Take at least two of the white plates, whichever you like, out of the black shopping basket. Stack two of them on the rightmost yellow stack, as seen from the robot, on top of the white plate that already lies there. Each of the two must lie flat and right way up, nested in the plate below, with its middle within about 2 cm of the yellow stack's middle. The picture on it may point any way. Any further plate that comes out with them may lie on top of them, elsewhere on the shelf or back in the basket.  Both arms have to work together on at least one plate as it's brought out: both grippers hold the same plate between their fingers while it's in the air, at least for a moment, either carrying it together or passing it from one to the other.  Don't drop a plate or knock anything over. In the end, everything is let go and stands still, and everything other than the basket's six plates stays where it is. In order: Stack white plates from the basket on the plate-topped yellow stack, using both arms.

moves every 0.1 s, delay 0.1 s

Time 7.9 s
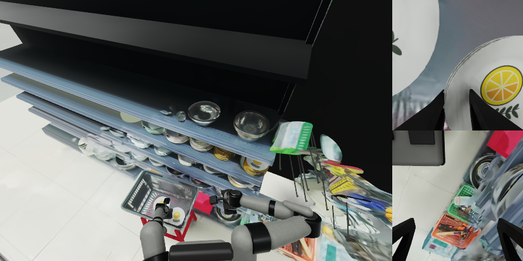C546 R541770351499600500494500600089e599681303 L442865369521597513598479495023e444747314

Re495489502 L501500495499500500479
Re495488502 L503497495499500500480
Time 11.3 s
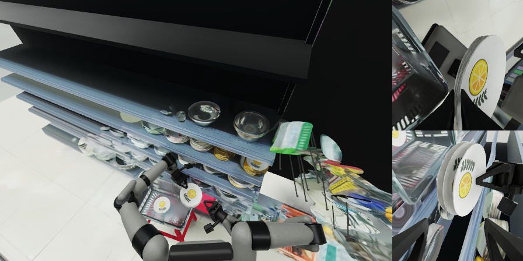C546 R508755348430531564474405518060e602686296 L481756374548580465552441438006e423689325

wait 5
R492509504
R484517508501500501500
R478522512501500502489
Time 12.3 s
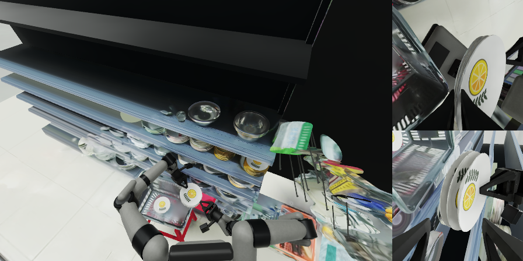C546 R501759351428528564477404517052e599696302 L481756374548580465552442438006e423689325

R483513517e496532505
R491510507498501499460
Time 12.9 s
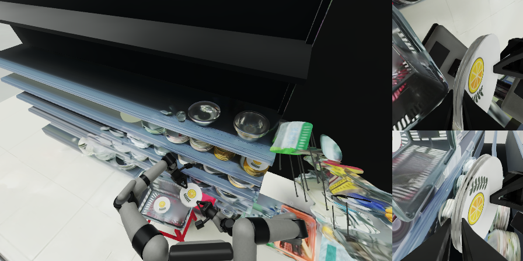C546 R496764355429529564477404517010e598705304 L481756374548580465552442438009e423688325

R500501500500500499491 L500501499500500500492
R499501500500500499491 L500500500500500500492
R500500501 L501500500
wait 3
L501499500500500500533
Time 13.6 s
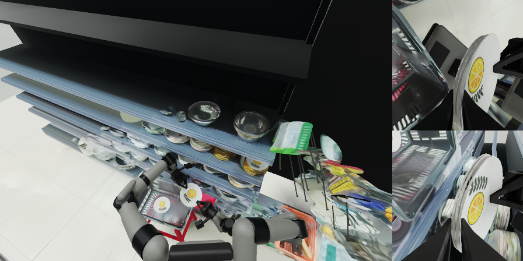C546 R496764355429529564477404517010e598705304 L480756374548580465552442438009e423688325

L501500500500500500533
R500500500500500500492 L501500499500500500525
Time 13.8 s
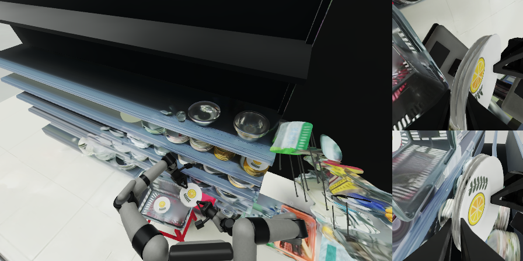C546 R496764356429529564476404517008e598705304 L481756374548580465552442438025e423688325

R501499500501500501493 L499500500500500500506
R501499501501500501493 L498501500
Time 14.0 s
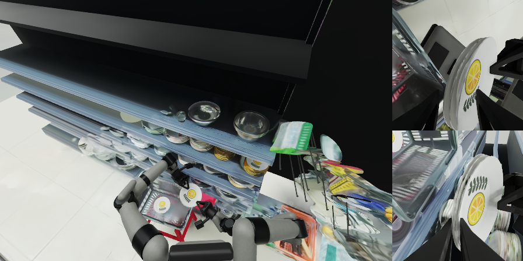C546 R496764355429530564476405518008e598705305 L481756374548580464551441438039e423688325

L497501501
L498501501
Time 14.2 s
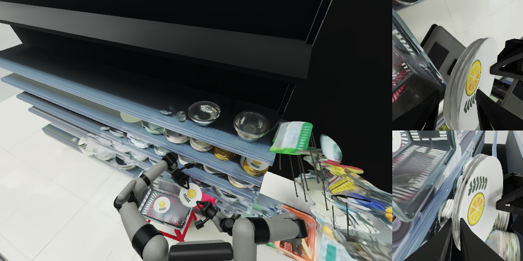C546 R496764355429529564477404517008e598705305 L482755374548580464551441437039e423688325

R505496499499502500493 L495494503
R511493499498504500493 L490486507
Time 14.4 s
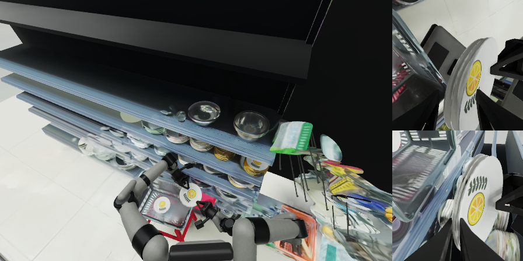C546 R496764355429529564477404517007e598705304 L481755374548580464551441438039e423688325

R522485500497508500493 L486478508
R529478502497510499493 L483475507
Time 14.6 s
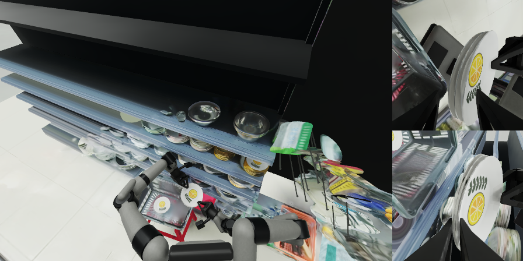C546 R499763355431531566477405520007e599702303 L480752375549580464551440438039e423686325

R539471503497513499493 L481479502e497474491
R546467503496516499493e511457466 L481482498e496476489
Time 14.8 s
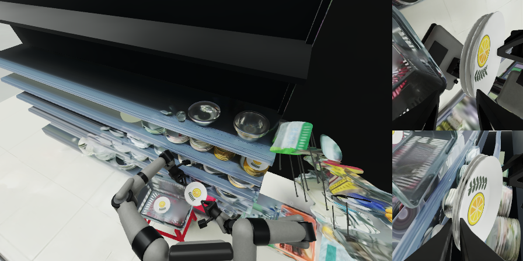C546 R505758355436533570478406524007e601697299 L477748375548580464551441437039e423681324

R551465502496517498494 L488486496
R552467501495517498494 L493490497
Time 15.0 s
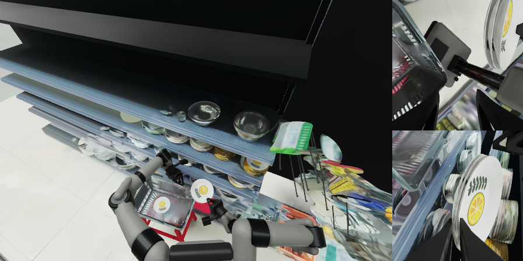C546 R514752355444536575481407530007e603688292 L473745375548580464552442437039e423677322

R554467502496518498494 L498497497
R552463504497517498494 L499500498
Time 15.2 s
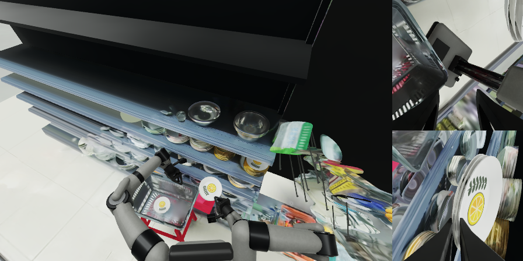C546 R525747355455541579484409538007e603677284 L472744375548581465552442437039e422676321

R552460507499517497494
R553463504497517497494 Le503493499
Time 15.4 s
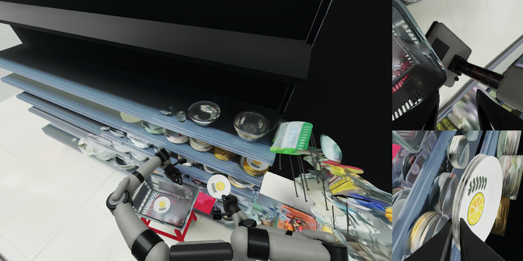C546 R535741356465544583487410542007e600667274 L472744375548581465552442437039e422676321

R553468502496518498494 Le504492499
R554468502496518499494 L499498501
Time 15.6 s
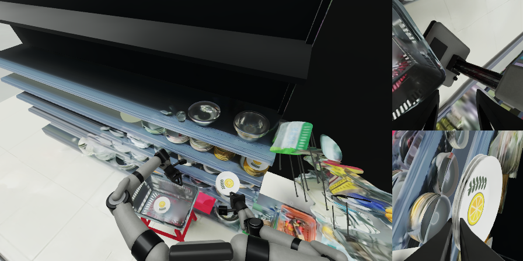C546 R546735357477548585491412547007e597662261 L472744374548580463551440438039e422675320

R554470501496518499494 L501498502
R555472500496519498494
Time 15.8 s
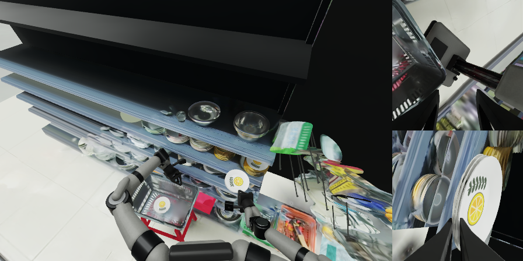C546 R556730357488551585497414551007e594661250 L472744374548580464552441438039e422674320

R550475500496518498494
R546478499496516499494e493511477
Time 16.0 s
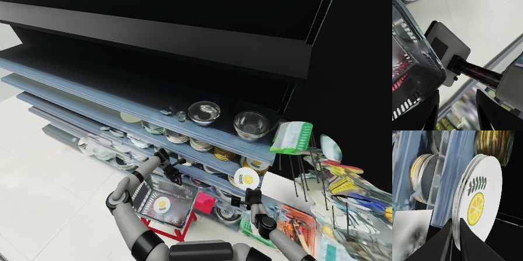C546 R567725357500554584502416554007e591662243 L472743374548580464552441438039e422674320

R535483499497512500494e496512484
R530486500498509499494
